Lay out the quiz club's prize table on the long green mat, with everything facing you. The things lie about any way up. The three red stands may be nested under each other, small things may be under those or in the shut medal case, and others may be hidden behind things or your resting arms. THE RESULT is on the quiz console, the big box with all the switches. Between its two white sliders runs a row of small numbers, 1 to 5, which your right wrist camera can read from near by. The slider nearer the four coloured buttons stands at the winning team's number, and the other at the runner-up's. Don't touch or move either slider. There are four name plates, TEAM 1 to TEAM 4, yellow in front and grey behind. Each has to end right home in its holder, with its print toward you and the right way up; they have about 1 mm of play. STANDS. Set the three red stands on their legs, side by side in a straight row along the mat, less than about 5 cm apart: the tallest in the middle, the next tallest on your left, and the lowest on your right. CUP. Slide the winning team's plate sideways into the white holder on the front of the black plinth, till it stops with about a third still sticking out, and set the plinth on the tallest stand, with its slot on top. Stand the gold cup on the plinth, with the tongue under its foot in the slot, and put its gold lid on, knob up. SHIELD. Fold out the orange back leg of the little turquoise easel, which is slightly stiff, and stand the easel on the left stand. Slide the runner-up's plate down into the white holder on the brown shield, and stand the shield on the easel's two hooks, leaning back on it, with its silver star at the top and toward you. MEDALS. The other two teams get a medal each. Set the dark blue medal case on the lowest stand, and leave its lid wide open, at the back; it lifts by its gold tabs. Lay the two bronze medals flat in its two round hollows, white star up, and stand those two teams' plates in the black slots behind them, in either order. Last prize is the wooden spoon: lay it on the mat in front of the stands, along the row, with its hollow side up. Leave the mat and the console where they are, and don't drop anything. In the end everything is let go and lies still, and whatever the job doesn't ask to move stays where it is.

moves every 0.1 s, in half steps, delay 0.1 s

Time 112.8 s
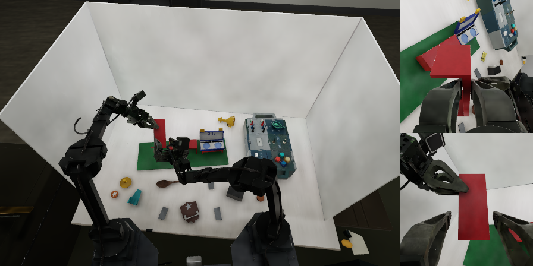C555 R461703386450514585578551537065 L455701399572570500437565541010

L502496499
hold
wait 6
R495504516500498497500
R491506527
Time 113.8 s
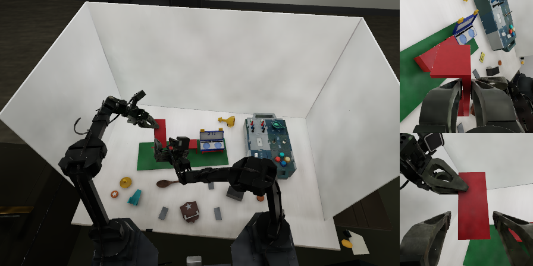C555 R461703386450514585578550538065 L455700398572569500437566541010

R492508532500498497500
R488512530
R487512525
R487514523
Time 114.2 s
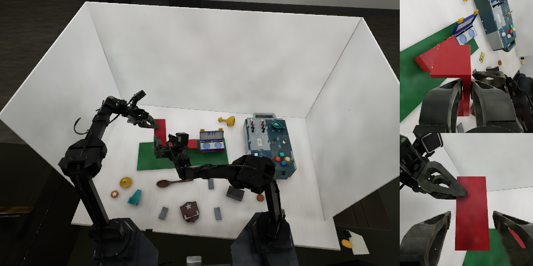C555 R460703391449514585578549539065 L455700398572569500437566541010

R487510520
R491510514
R491510514
R489512516
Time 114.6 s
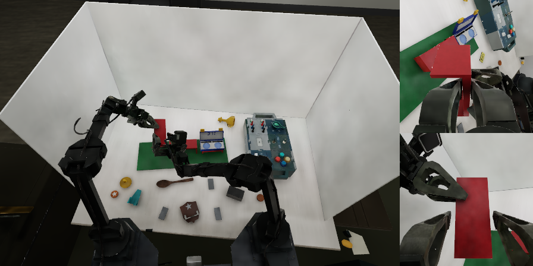C555 R458704393449514585578550539065 L455700398572569500437566541010

R488512517
R491510512
R497510510
R495508504
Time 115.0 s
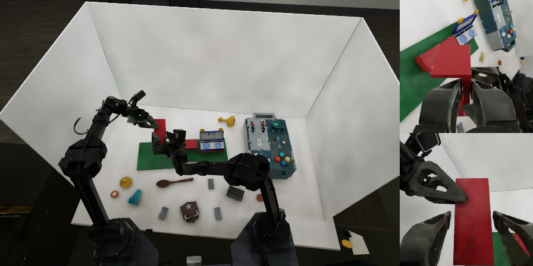C555 R457704395449514585578550539065 L455700398572569500437566541010

R496508505
R498508504
R498508504
R498504504
R498504501
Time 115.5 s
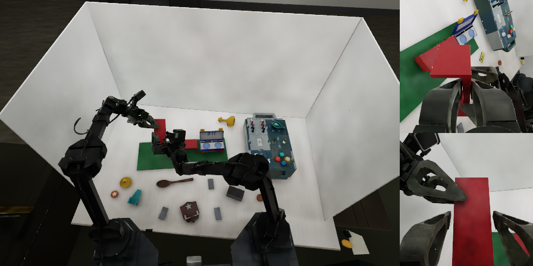C555 R456705396449515585578550539065 L455700398572569500437566541010

hold
hold
hold
hold
R501498502502500499460
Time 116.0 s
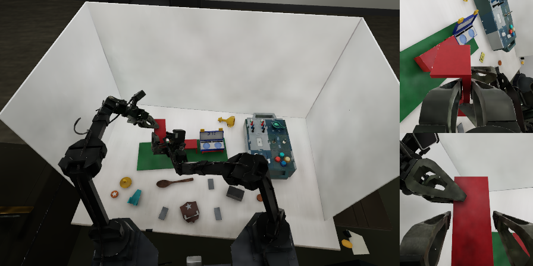C555 R456705396449515585578549538065 L455700398572569500437566541010

R500500500502500499460
R501502502500500500460
R500502500500500500460
R501502502500500500460
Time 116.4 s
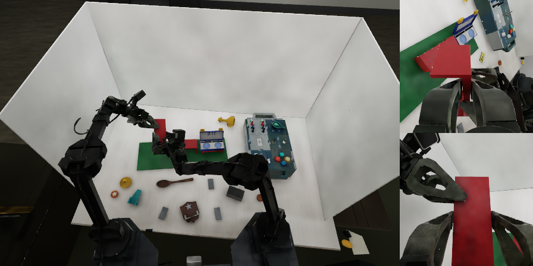C555 R456705396449515585578549539056 L455700398573569500437566541010

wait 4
L500500500500500500515
L502502499498500501515
L502500499500500500512
R499496498
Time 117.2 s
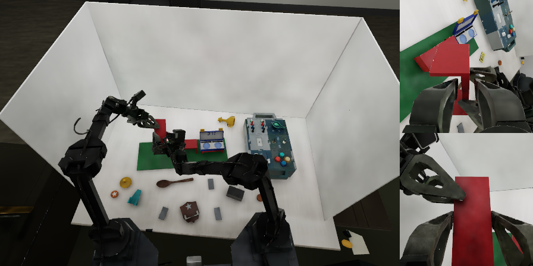C555 R456706396449515585578549539056 L455700398572569500437566541023

R499496498
R498498497
R499496498
L497494500
L493492500
L483484501
L474476505
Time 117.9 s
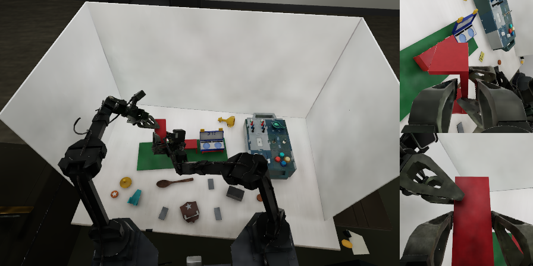C555 R456706396449515585578549539056 L455700398573569499438566541024

L459462506
L449452506
L461464505
R501496502 L479480506
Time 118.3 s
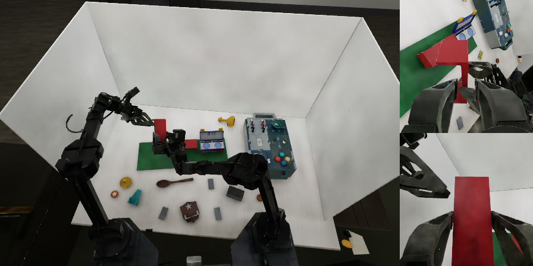C555 R456706396449515585578549539056 L449694398573569499438567541024

L494492505
L498496504
L498496504
L496496505
L498496504
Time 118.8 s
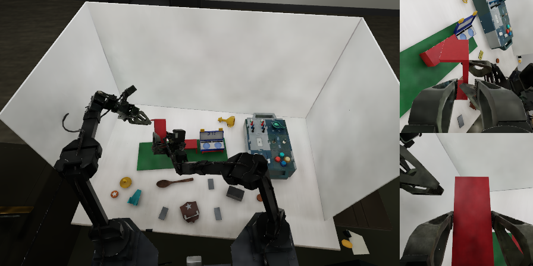C555 R456706396449515585578549539056 L447693398573569500437566541024

hold
hold
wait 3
R483512508497494490490 L487484493
R467530516494488479490 L473468485
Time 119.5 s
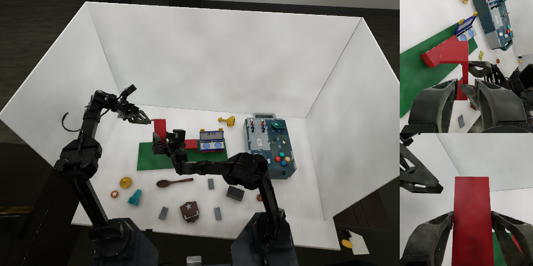C555 R456706396448515584578548539056 L447692398572569500437566541024

R454544525492482470490 L458452474
R449560529490478467490 L450440471
R466548521493484478490 L463456478
R469546519493484478490 L466456476
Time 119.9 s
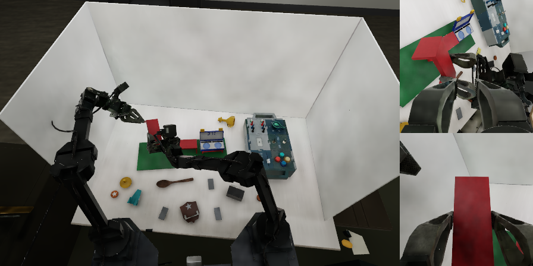C555 R448711399442527577580538547056 L441685394573569500437566541024

R465550520494478472490 L466454468
R471542515496482478490 L469460473
R473542518496480478490 L482478486
R466544518496476475490 L495494496
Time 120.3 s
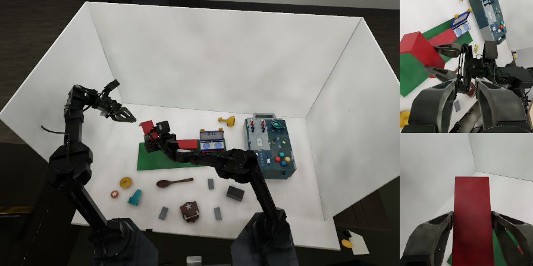C555 R443716401438537569578529555056 L435678390572569500437566541024

R464552515495470471490
R468550514495468471490
R474548512495466471490
R477546510497466472490
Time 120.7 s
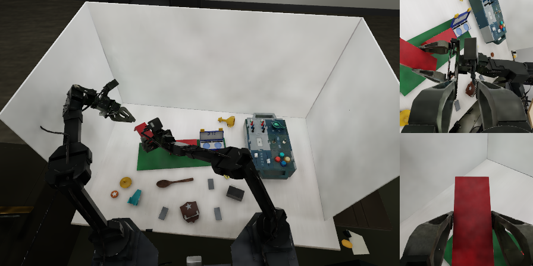C555 R437723403433549556570517569056 L435677389572569500437566541024

R483542511496464475490
R485542507497464477490
R489536506495464481490
R492534503495464481490
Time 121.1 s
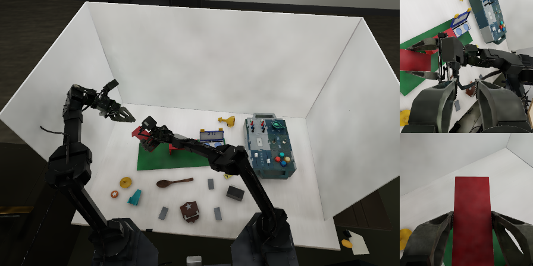C555 R434730404431560540554507584056 L435677389572569500437566541024

R498532501497462482490
R503534500498462481490
R509534498498460484490
R512530496498460484490
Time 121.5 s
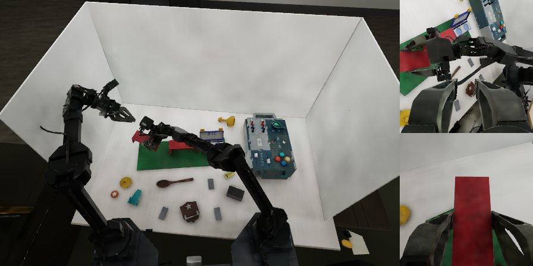C555 R434735404431569523532501595056 L435677389572569500437566541024

R516528495497460487490
R519532495497460487490
R524538495497460490490
R525548493497464492490
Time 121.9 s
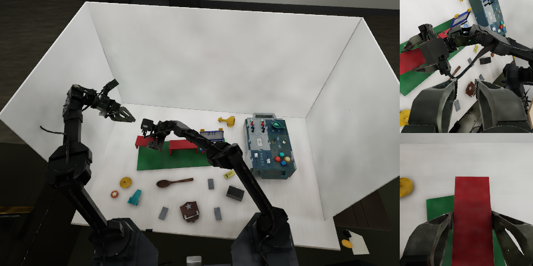C555 R437740403435575505506499600056 L435677389572569500437566541024

R518538494496474495490
R508534497497488500490
R498528497
R495528496
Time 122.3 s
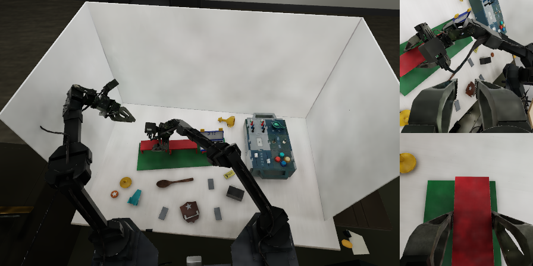C555 R441747403438578496492498600056 L435677389572569500437566541024

R494526495
R495526494
R497518492
R496518495
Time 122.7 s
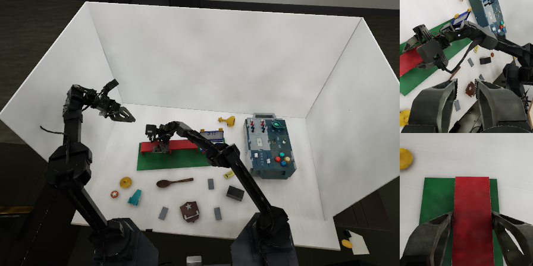C555 R441751404437578497492497600056 L435677389572569500437566541024

R498518494
R497520492494500502490
R496522495
R496516495
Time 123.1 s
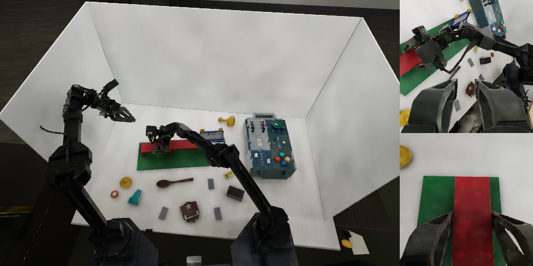C555 R441753403437578496492498600056 L435677389572569500437566541024

R496506498
R495502496
R496502495
R495502496
R496504495
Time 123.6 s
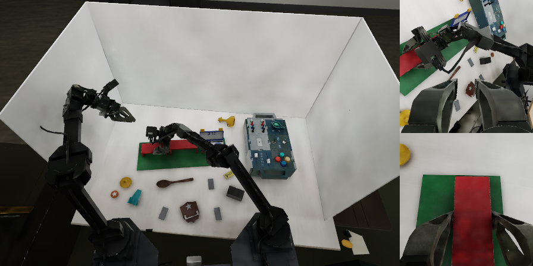C555 R441754403437578496492499600056 L435677389572569500437566541024

R496502498
R498502497
R498504497
hold
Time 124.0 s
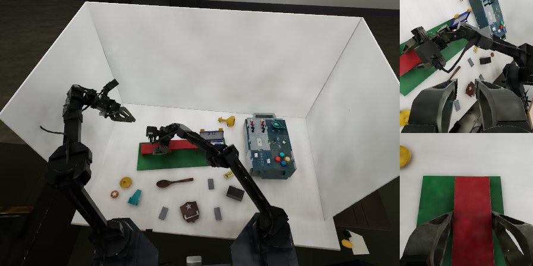C555 R440754403437577495492500600056 L435677389572569500437566541024

hold
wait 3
R499500498500500500514
R500500500500500500511
R499500498500500500509
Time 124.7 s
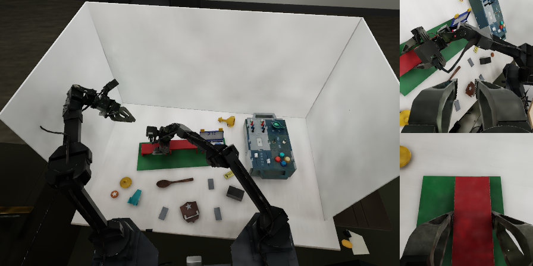C555 R440755403436577495492500600060 L435677389572569500437566541024

hold
hold
hold
hold
R506494501 L503528490492496509539
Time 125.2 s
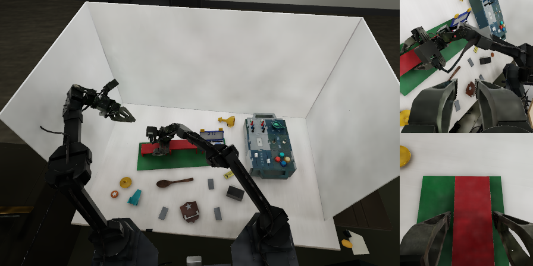C555 R440755403436577495492500600065 L435677389572569500437566541024

R510488500 L511554481484494515539
R517476499 L514572472479492521525
R524460505 L518580464478492524506
R524450509 L517568467481494522500
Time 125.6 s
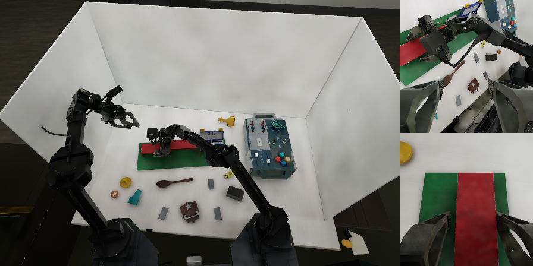C555 R442756401437578494491501600065 L436686386566575497430563532062

R534440514 L512568463484494522500
R544434514 L507572457483496523500
R545432516 L506568458484496522500
R545442490495498504500 L503566455484498525500
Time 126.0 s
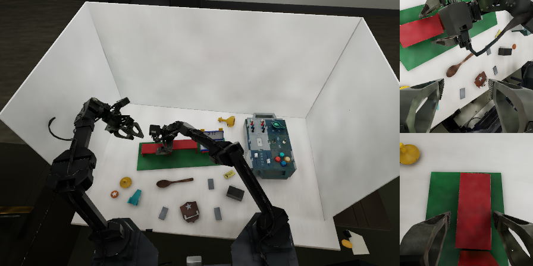C555 R446749402437578494491500600065 L437698380556583491421556523063

R541452461488492507500 L502568450485498527500
R537458446483490508500 L501568449487500525500
R533466437483490511500 L496566445488502527500
R532472433481488512500 L492568440488502530500
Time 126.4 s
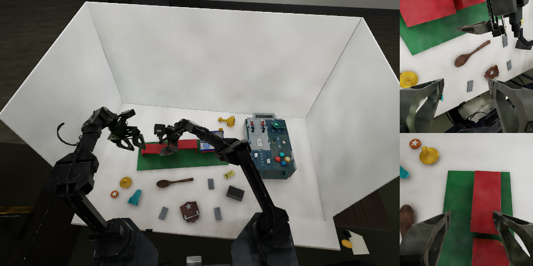C555 R452743395435575485485507599065 L437709373543589485413546518063

R528472431480490513500 L492566440489502529500
R526472429480490513500 L489564440491504527500
R526470429479492516500 L486564435491506527500
R526470429481492517500 L483562435491506527500
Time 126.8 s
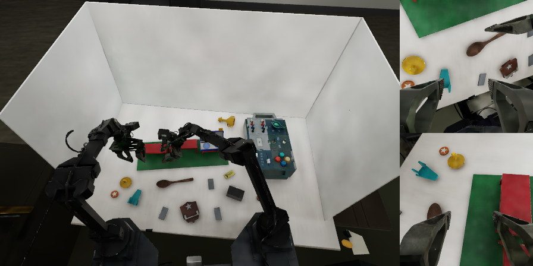C555 R455741382432568472477516596065 L435719363528594480407532517063

R529466432482494519500 L482560433492508529500
R530464431482496519500 L479560433495510529500
R529462432482498519500 L479558433495512526500
R520474460487500513500 L476560433497512525500
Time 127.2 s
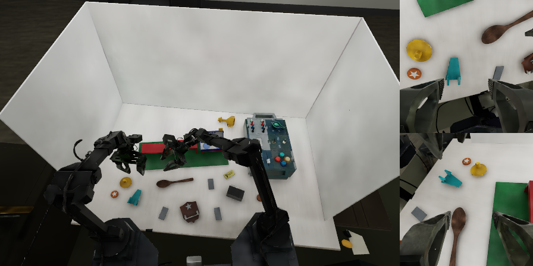C555 R459737369427556462470522593065 L432729353512597477404517520063

R513482485492502506500 L474560434497514525500
R509490496 L475554438497514522500
R510490500 L482540453497510515500
R510492500 L485538464497506510500
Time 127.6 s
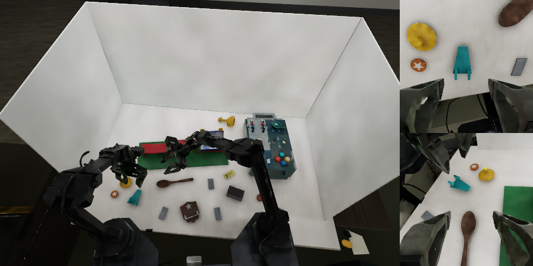C555 R460735366425552460469525592065 L429737344498597476404505527063

R510492500 L490540470496504508500
R507492502 L492540470496504505500
R504498499 L494538472496504505500
L494534472494504505500
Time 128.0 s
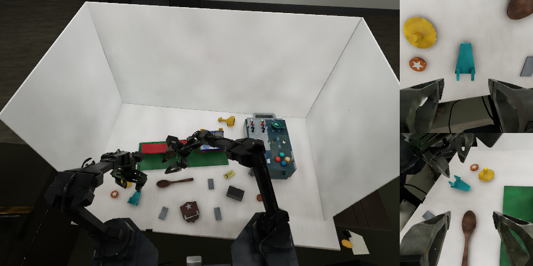C555 R461734366424552460469525592065 L427742341495597478404501528063

L495528476494504505500
L495526476494502505500
L495526476494502505500
L495526476495502504500
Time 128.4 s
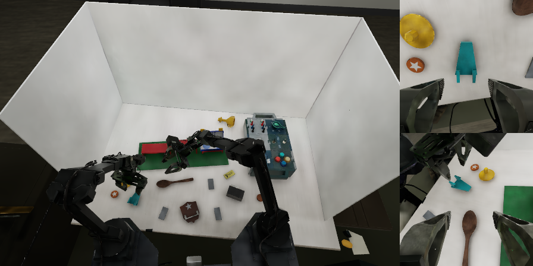C555 R461734366424552460469526592065 L427745339493597478404500529063

L495524476494504502500
L497518480494502502500
L497514480492502503500
L497512480492502503500
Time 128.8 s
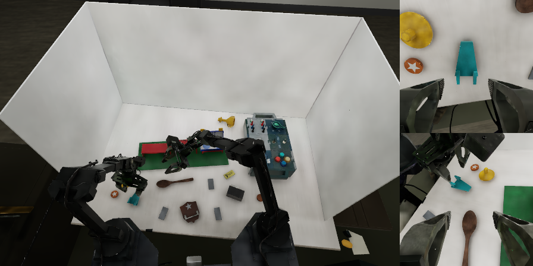C555 R461734366424552460469526592065 L427747339493597478405500530063

L498512481494502502500
L498512484494500502500
L498510484494500502500
L496508485
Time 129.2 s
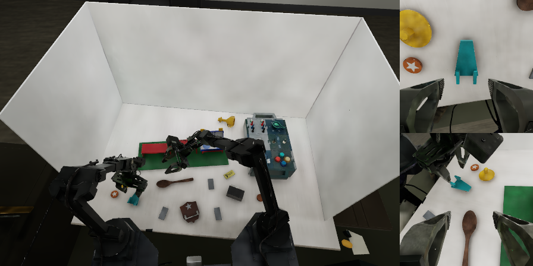C555 R461734366424552460469526592065 L426748338492597477405500530063

L500504493
L499502496
hold
hold
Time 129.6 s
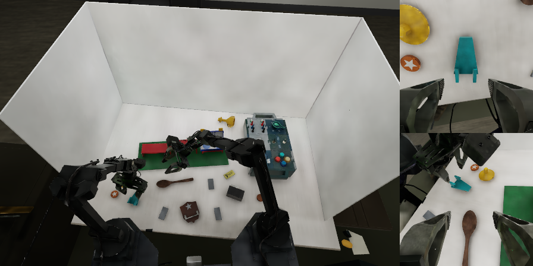C555 R461734366424552460469526592065 L426749336492597476405500530063

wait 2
L496514491
L492526483499496498500
L492522486
L494522492
L495524494
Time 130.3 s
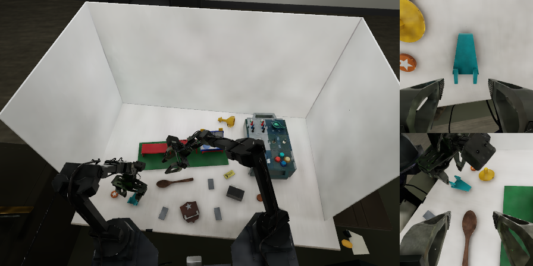C555 R461734366424552460469526592065 L426752334492597475405500530063

L496518495
L495518494
L495516496
L496518495
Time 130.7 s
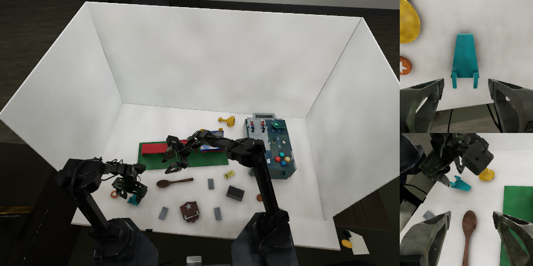C555 R461734366424552460469526592065 L425756333492597475405500530063

L496514495
L495514494
L495516494
L496512495
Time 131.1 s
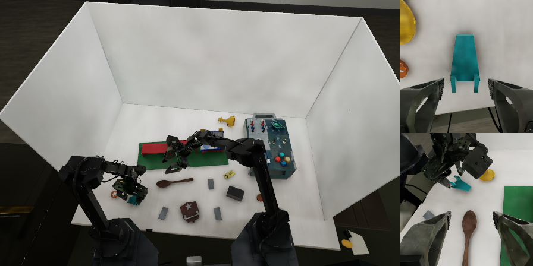C555 R461734366424552460469526592065 L425758333492597475405500530063

L496506498
L495502496
hold
hold
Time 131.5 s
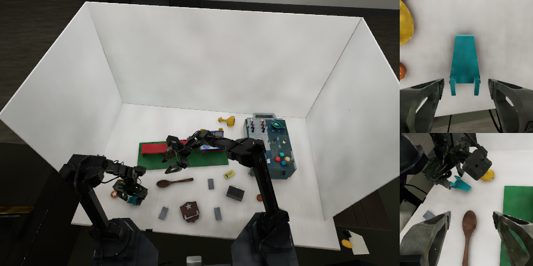C555 R461734366424552460469526592065 L425759332492597475405500530063

hold
hold
hold
hold
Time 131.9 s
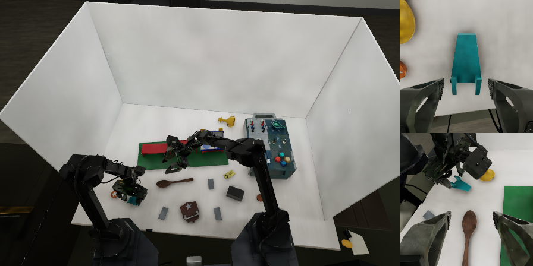C555 R461734366424552460469526592065 L425759332493597475404500529063

hold
hold
L502500499500500500460
L501500502500500500460
L501500502500500500460
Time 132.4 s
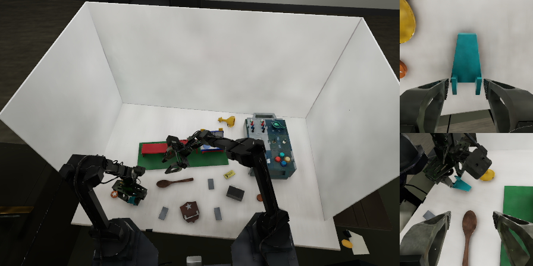C555 R461734366424552460469526592065 L425759332493597475404500529044

L501500502500500500464
L500500500500500500464
L501500502500500500464
R529492505501500502474 L502486499
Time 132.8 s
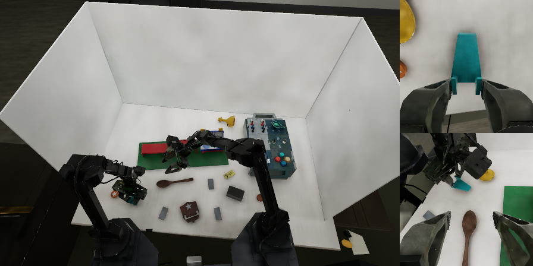C555 R461734366424552460469526592065 L425759332493597475404500529038

R559486508501498502474 L502472503
R560486509500500500485 L501470504
R565480516496494505500 L509454516508500497490
R567472514494484512500 L515436523511502494490
